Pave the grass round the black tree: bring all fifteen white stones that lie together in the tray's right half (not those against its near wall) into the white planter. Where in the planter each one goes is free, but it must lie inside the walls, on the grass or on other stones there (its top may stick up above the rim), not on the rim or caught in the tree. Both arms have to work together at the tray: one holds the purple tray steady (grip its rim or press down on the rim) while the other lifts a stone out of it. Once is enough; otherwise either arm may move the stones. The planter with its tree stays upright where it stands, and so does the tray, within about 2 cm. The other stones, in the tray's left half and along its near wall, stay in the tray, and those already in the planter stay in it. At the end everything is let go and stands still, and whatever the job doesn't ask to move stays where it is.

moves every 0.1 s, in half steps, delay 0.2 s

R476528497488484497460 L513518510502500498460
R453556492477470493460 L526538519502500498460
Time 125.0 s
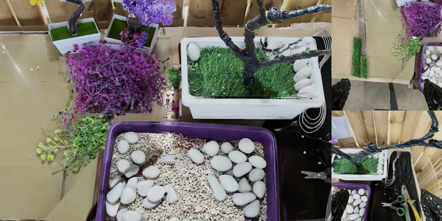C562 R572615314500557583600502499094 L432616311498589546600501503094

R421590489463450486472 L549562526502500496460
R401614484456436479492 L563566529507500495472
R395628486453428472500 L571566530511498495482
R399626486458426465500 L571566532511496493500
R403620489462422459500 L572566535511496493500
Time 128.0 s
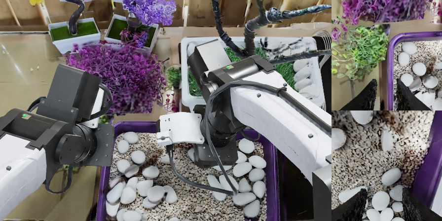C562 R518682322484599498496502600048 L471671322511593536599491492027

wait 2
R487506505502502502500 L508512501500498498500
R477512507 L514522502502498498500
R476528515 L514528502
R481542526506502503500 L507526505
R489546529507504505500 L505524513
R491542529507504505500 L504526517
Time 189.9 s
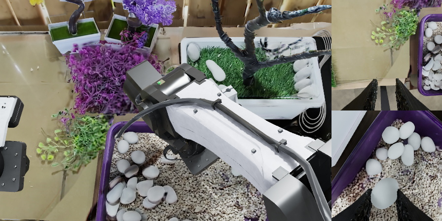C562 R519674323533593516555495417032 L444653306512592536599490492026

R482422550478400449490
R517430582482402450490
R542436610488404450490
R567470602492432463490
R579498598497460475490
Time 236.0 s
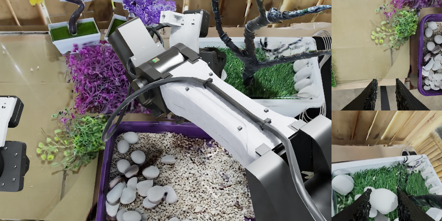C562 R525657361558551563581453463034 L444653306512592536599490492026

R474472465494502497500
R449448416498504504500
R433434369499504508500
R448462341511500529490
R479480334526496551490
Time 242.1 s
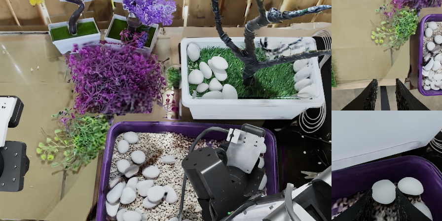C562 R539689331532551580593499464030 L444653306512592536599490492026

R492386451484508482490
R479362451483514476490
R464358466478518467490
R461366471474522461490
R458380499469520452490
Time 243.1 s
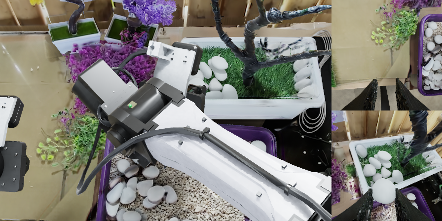C562 R513648342548556567587474459030 L444653306512592536599490492026

R559534614493494471490
R549538594502494486490
R532530552503494492490
R524534523499496492490
R509524505497498494490
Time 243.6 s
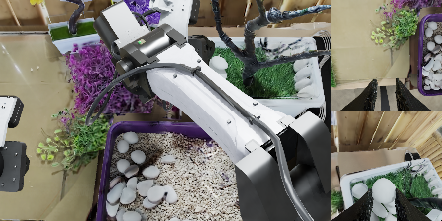C562 R521653365557552563582457462030 L444653306512592536599490492026

R502514500
R498510500
R498510498
R498510498
R498510498
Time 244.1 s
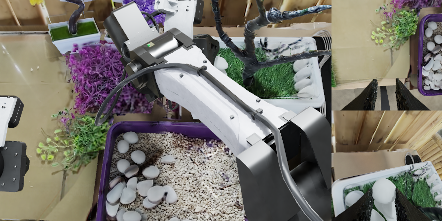C562 R523656366557551564581454464030 L444653306512592536599490492026

R498510498
R498508498
R500504498
hold
hold
hold
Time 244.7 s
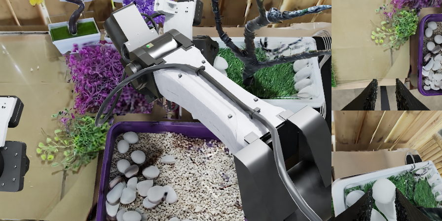C562 R523657366558552563581454464030 L444653306512592536599490492026

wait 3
R500498500502500500514
R500496498502500500509
R492484481500500500507
R480472463496502502500
R462448413487506509500
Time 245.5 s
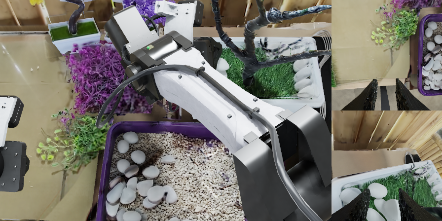C562 R523658366558551563580453464039 L444653306512592536599490492026

R445426369480510516500
R449438329477524538495
R471466299471540555495
R518510311472562571500
R549532337476578582500
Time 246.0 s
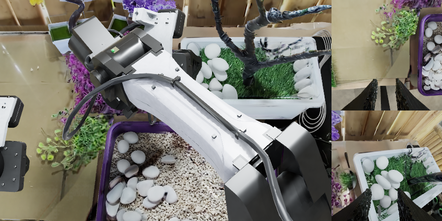C562 R512652351555560558583459463035 L444653306512592536599490492026

R576558368485590581500
R586574397489596577500
R587588432499598574500
R578594455506596571500
R558586469506576551500
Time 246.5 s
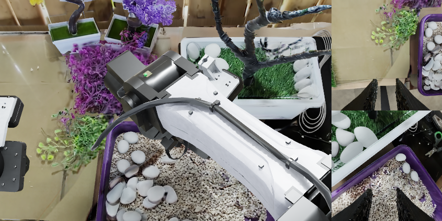C562 R526664325546585526569484429034 L444653306512592536599490492026

R541576479504554535500
R509540491505530523500
R493512495504516519500
R484494498504508515500
R489490495501506512500
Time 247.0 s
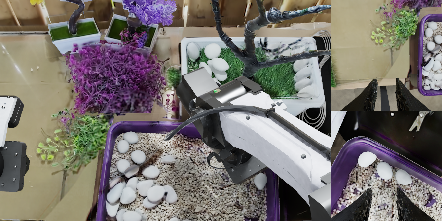C562 R540681319537592511538495408034 L444653306512592536599490492026

R491490489499506510500
R493490487497506510500
R495488487497504508500
R499488490497502506500
R501488490
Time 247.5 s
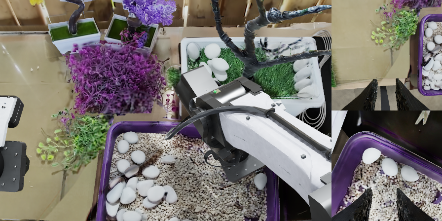C562 R538681320533594512536499407034 L444653306512592536599490492026

R505494491
R505498491
R505500493
R505500495
hold
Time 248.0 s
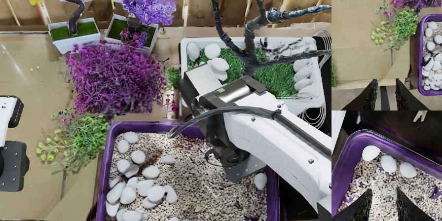C562 R538680319531595511535500406034 L444653306512592536599490492026

hold
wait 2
R503528510504510500500
R508556519506518501500
R508566515506516501500
R504570515502508500500
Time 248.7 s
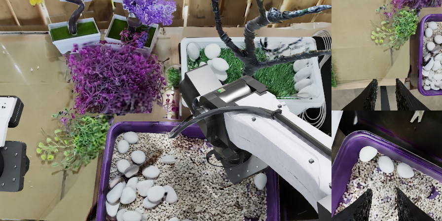C562 R539680318531594510534499406034 L444653306512592536599490492026

R499554512
R497538512502502500500
R518530520502500500500
R541528529502498500500
R538528523
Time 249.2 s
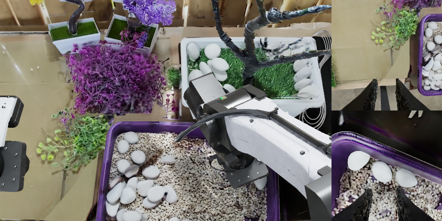C562 R541687318532594509529499404034 L444653306512592536599490492026

R518526516500496498500
R497522512500494498500
R497520510500494498500
R497520510500494498500
R497518510500494498500
